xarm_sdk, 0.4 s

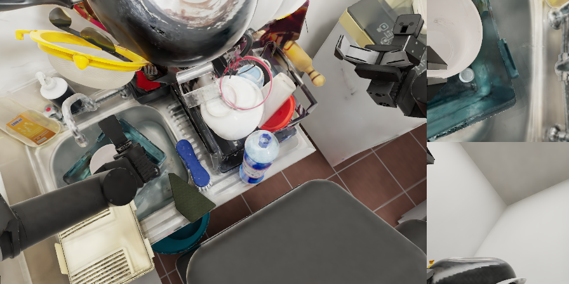R 306 -356 406, 34 59 73, 75 30 -59, 106. L 484 161 -3, 51 18 -84, 14 -98 -13, 9. Camera 159 36 792, 27 -15 -95, -49 -87 0
right.set_servo_cartesian([306.1, -355.8, 406.4, -38.9, -19.7, -53.0])
right.set_gripper_position(847)
left.set_servo_cartesian([484.0, 160.7, -3.2, -171.6, -31.5, 3.6])
left.set_gripper_position(74)

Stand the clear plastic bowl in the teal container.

right.set_gripper_position(850)
left.set_servo_cartesian([486.3, 160.7, -17.6, -171.6, -32.0, 3.6])
left.set_gripper_position(2)
